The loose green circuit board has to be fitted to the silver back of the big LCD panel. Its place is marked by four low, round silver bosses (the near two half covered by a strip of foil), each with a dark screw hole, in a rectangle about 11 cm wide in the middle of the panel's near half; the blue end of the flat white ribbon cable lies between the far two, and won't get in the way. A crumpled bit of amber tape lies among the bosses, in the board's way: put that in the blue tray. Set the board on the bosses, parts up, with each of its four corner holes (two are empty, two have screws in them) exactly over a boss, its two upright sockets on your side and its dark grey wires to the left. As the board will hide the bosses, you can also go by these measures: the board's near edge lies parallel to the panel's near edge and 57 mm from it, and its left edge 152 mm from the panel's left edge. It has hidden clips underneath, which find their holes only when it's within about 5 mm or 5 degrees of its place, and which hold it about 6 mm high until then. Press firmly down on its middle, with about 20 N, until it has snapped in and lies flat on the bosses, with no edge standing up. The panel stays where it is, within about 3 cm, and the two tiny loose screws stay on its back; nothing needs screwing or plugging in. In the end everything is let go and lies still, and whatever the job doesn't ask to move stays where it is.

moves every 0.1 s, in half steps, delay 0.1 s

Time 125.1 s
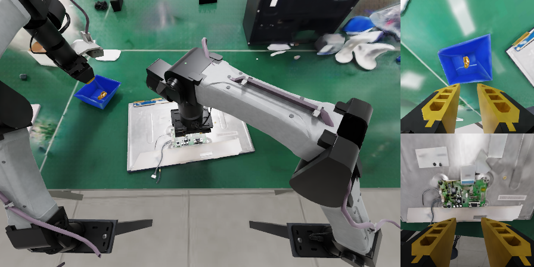C564 R492616308496600499599504514041 L396610349498600505580505440028

hold
hold
hold
hold
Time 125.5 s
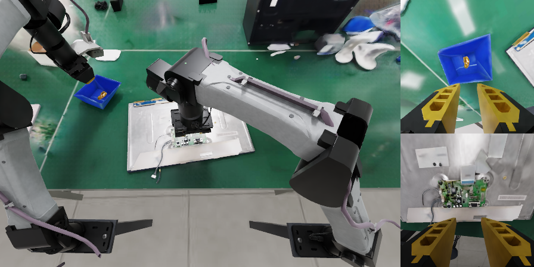C564 R492616308496600499599504514041 L396610349498600505580505440028

done
